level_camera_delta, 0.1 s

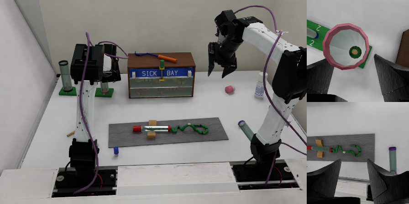R 244 575 1080, -18 83 53, 98 19 5, 53. L -232 741 1309, -28 56 78, 95 2 32, 77. Camera 822, 0 55 84, 100 0 0

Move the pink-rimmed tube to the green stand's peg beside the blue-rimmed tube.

R500500500500500500501 L494495515506500501501
